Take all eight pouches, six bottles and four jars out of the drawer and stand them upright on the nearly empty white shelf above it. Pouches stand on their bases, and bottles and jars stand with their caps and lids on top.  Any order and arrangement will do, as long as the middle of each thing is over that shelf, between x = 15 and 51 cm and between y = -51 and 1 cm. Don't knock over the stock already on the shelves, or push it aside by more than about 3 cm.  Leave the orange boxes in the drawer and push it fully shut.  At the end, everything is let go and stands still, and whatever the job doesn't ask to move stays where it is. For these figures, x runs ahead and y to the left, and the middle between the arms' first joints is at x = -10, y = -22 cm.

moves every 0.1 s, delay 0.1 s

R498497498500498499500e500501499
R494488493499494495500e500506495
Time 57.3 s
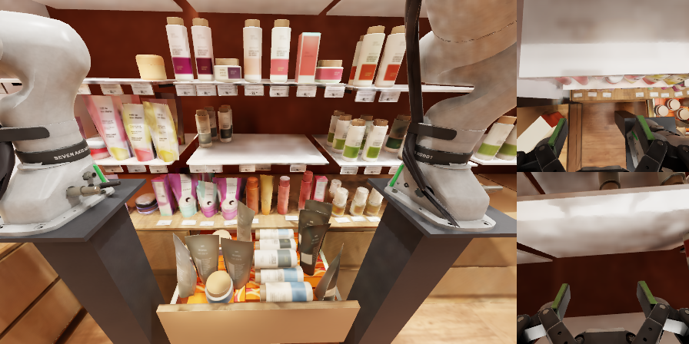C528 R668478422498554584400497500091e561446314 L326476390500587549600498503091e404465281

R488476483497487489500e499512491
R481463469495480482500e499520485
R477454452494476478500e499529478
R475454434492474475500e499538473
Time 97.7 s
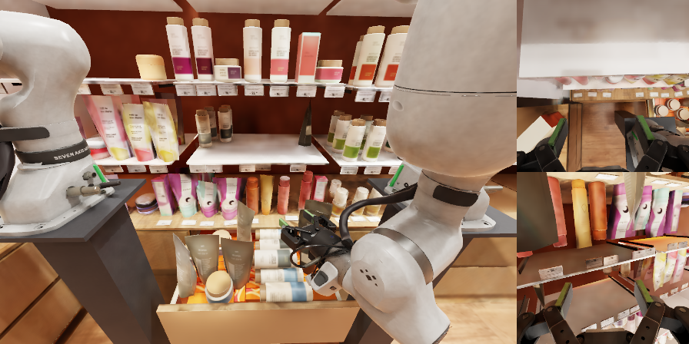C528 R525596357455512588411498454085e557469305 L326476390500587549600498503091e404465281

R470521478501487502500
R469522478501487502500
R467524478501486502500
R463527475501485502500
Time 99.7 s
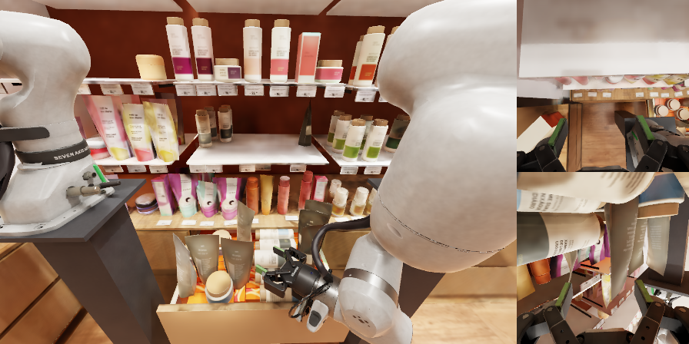C528 R505624346422513562437495422085e560496299 L326476390500587549600498503091e404465281

R485489491500493501500
R485489491500493501500
R485489492501493501500
R489490494501495500500
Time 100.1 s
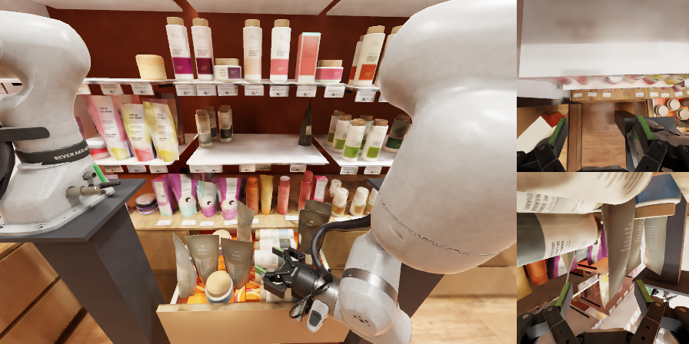C528 R503624345420512559440494420085e561496299 L326476390500587549600498503091e404465281

R494491496500497500500
R498493497
R501494499
R501495500
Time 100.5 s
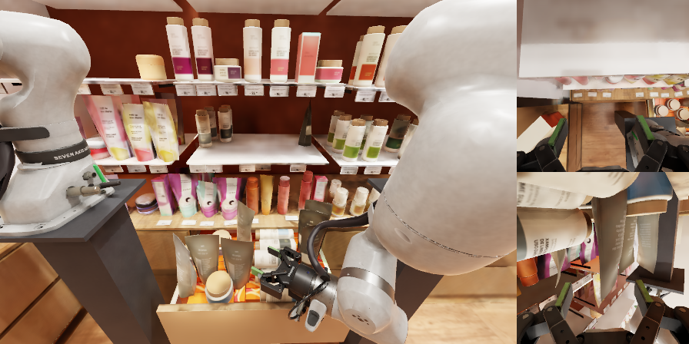C528 R501623344418511556443495418085e561495298 L326476390500587549600498503091e404465281

R501496501
R501497500
hold
hold
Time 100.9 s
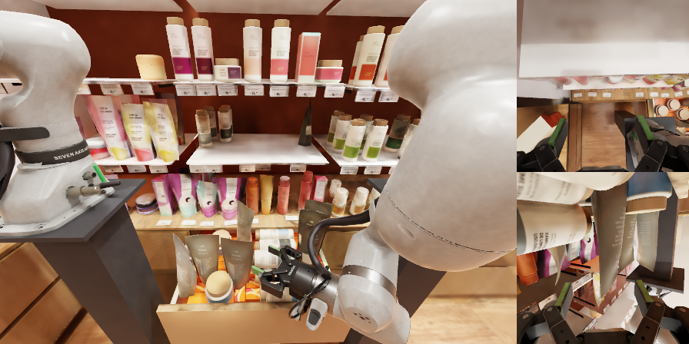C528 R502621344418512557443495418085e561494298 L326476390500587549600498503091e404465281

hold
R500502501
R500502501
R500502501
R500502501
R500502501
R500502501
R500502501
R500502500
R500502500
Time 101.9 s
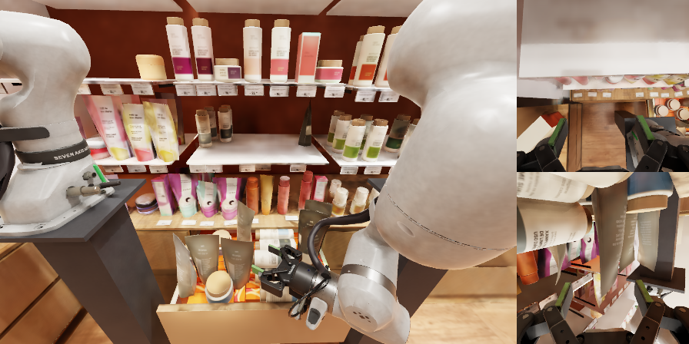C528 R502621344419512557442494419085e561494298 L326476390500587549600498503091e404465281

R500502499
R500502499
R491502505
R481501511
R474501516
R472501518
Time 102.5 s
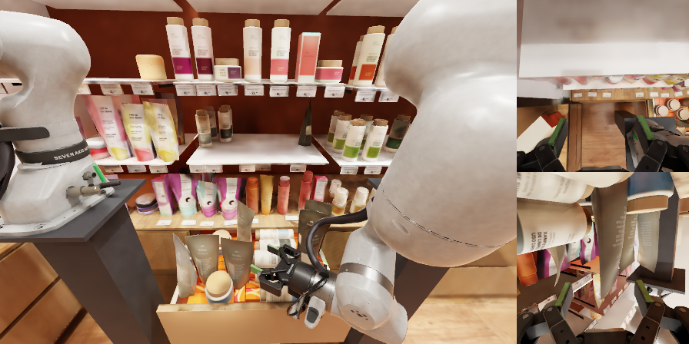C528 R499621346418513557443494418085e560493299 L326476390500587549600498503091e404465281

R474501516501499500500
R482502510
R486502506
R488503504
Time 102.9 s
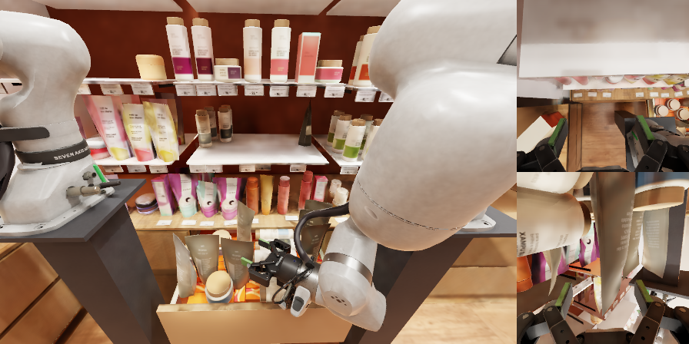C528 R493621351419513557442494419085e557493302 L326476390500587549600498503091e404465281

R487503503
R487503504
R486503505
R486503506
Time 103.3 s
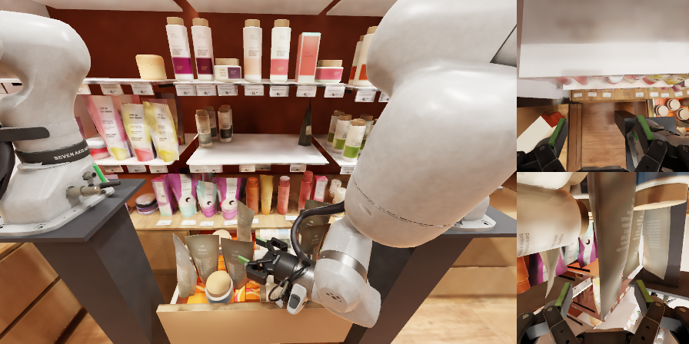C528 R491621352418513556443494418085e556493302 L326476390500587549600498503091e404465281

R487504506
R490504504
R492504502
R494504500
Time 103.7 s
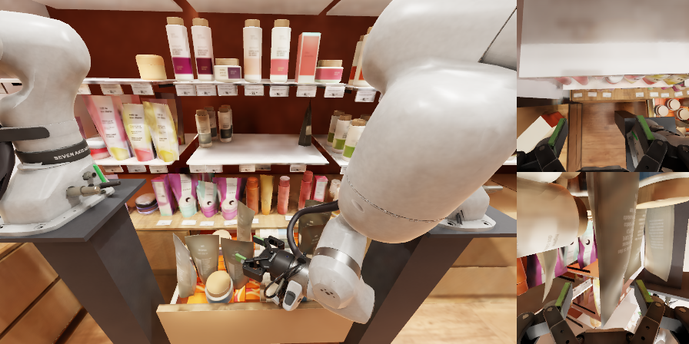C528 R489621353419513557442494419085e556494303 L326476390500587549600498503091e404465281

R494504499
R495504499
R495504499
R496502499
R498501498
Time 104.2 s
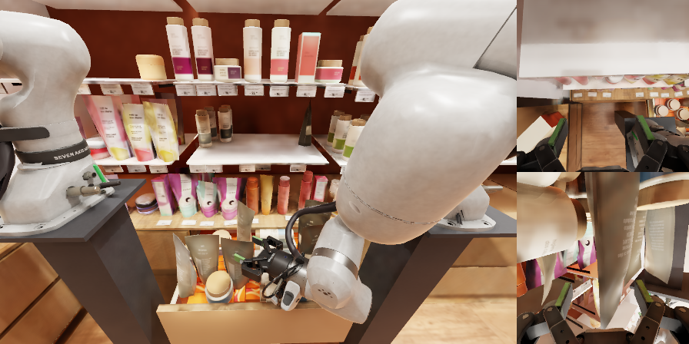C528 R488622354418513556443494418085e556495303 L326476390500587549600498503091e404465281

R499499498
R500498498
R501498499
R501498500
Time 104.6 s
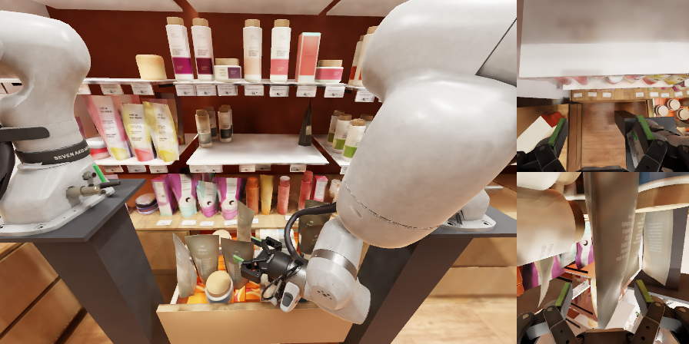C528 R487622353418512555444495417085e556496303 L326476390500587549600498503091e404465281

R502499501
R502499502
R502499502
R502499502
R502499502
R502499502
R501498502
R501498502
R501499502
R502499502
R501499501
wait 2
R501499500499501500460
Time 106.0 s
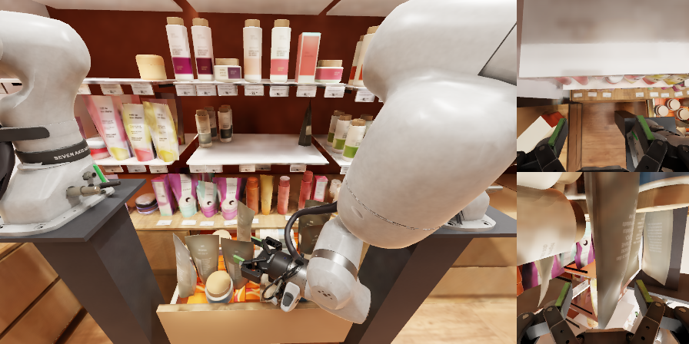C528 R488622353418512555444495417085e556496303 L326476390500587549600498503091e404465281

R500499500499501500460
R500499500499500500460
R500498500499500500460
R500498499499500500460
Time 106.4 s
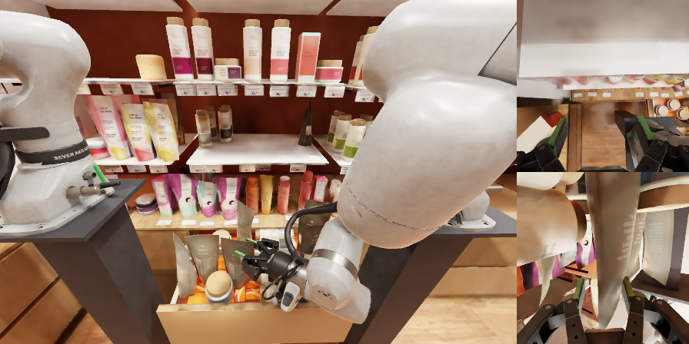C528 R488622353418512556443495418045e556496303 L326476390500587549600498503091e404465281

R500499500499500500460
R500499500499500500466
R501500501500500500476
R502500502500500500477
